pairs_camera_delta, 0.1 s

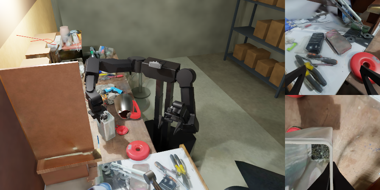R -273 169 1348, 6 84 53, -78 38 -50, 3. L 143 205 1237, -47 80 -36, -82 -26 51, 99. Base. Camera 1077, 0 -83 -56

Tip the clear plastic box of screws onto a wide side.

R: position x=+2 y=-1 z=-5 rotation rx=+0.1 ry=-0.2 rz=+0.1 grip=-3 | base forward=+0 left=+0 turn_left=+0.0
